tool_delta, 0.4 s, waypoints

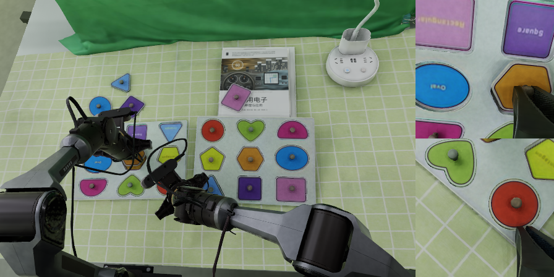R -172 818 231, -30 89 36, 77 0 64, 4. L -301 809 334, -1 99 15, 100 -1 9, 12. Camera 837, -11 90 41, 99 12 0

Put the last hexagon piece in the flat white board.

R496500503499498500499 L490499504501497500495
